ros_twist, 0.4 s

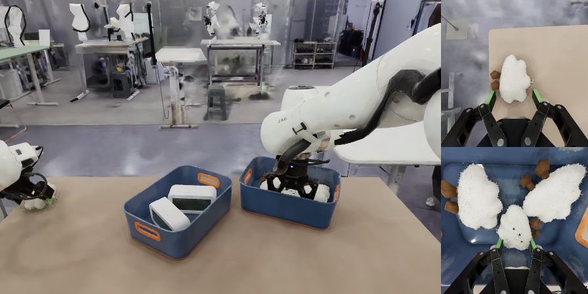R 618 -222 37, 0 -1 -100, -35 -94 1, 56. L 653 540 19, 46 0 -89, -1 -100 0, 83. Camera -81 -26 556, 90 0 -43, 0 -100 0

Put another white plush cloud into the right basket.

right_twist: {linear: {x: 0.000, y: 0.001, z: 0.006}, angular: {x: 0.00, y: 0.00, z: 0.00}}
right_gripper: {position: 0.073}
left_twist: {linear: {x: -0.001, y: -0.001, z: -0.002}, angular: {x: 0.00, y: -0.02, z: 0.00}}
left_gripper: {position: 0.039}
